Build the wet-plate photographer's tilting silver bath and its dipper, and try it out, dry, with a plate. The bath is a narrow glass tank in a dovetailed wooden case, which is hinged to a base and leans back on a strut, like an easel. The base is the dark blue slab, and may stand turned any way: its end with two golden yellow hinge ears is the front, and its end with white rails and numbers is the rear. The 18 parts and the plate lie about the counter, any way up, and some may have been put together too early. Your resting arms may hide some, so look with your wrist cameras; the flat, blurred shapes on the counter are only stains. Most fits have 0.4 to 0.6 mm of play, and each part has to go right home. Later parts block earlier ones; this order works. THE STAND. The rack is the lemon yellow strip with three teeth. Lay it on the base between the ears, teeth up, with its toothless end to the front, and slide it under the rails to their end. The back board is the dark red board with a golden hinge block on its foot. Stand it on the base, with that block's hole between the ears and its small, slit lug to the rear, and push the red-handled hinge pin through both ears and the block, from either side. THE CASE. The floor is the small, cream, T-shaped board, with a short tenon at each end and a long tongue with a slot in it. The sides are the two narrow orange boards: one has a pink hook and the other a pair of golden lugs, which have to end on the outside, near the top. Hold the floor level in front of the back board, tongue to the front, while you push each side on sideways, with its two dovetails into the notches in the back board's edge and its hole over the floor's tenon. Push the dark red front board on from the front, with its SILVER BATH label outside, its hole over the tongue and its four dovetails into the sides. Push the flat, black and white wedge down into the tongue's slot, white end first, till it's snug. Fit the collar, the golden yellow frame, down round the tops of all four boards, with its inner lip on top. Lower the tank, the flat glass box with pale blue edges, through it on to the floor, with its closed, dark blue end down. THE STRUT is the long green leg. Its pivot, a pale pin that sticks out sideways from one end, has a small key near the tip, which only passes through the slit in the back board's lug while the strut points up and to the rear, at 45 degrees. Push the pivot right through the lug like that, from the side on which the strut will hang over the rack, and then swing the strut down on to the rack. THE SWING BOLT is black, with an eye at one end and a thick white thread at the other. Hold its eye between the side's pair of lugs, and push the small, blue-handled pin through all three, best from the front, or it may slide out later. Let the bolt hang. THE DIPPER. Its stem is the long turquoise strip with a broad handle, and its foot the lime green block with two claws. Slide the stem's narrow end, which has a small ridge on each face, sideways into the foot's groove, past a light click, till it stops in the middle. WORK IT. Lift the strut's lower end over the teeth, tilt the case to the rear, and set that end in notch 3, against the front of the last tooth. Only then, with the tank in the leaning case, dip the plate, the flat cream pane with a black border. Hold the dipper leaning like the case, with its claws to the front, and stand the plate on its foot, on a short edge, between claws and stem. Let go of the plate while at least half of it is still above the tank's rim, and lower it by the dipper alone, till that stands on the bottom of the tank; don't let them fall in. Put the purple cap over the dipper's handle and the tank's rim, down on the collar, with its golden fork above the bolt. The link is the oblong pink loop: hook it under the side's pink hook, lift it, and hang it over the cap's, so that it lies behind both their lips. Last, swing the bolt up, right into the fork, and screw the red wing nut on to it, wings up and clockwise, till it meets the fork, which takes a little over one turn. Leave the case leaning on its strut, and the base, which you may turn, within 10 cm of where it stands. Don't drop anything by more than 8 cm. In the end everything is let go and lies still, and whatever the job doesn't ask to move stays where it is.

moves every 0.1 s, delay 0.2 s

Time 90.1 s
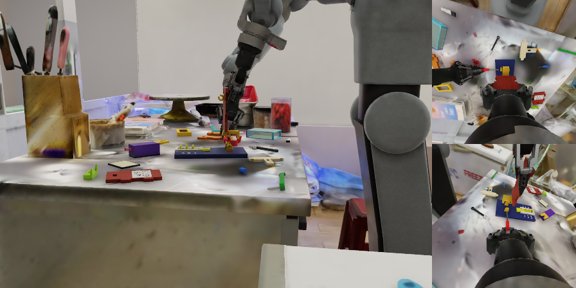C510 R503555564484575435403475495013e568431641 L502531536466594497506500400087e517400473

L498503501e493515492
L498504501e492519490
Re496495497 L500505501
Re496495497 L500501502
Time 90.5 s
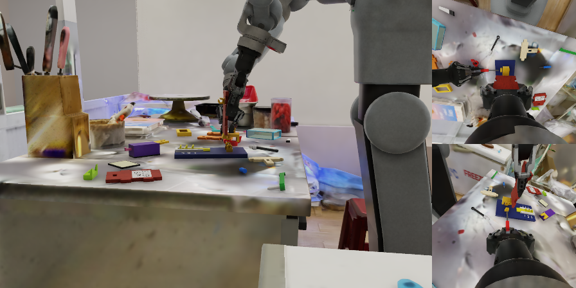C510 R503555564484575435403475495013e568431640 L502533536466594497506500400087e515406470

L498499501e497508494
L499498501e497507494
hold
L499498501
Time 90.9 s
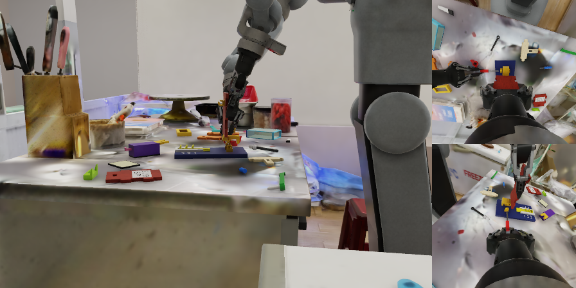C510 R503555564484575435403475495013e567430640 L502534537466594498506500400087e513409468

hold
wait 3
R500499498499500500490 L501502501
R501499496498499500490 L502505502501499499490
R500500498 L502507502e495517493
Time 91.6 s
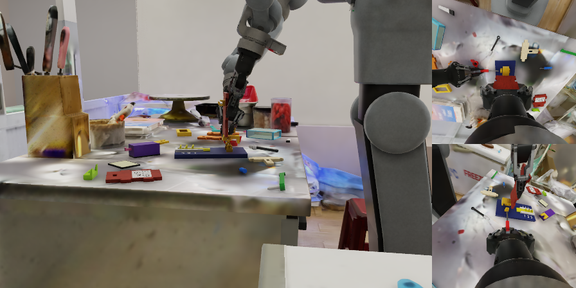C510 R503554564484574435403475495013e567430640 L502534537465594498507500400087e513411468

L501508501e494520492
L501506500
L501504500
L499504500
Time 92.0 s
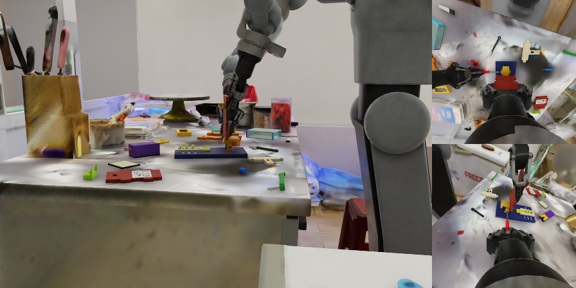C510 R503554563485573434403475495013e567430640 L502536537467594498508501400087e511416466

L499505500e496516493
L500506500e496519492
L502507500
Re496496497 L501505500
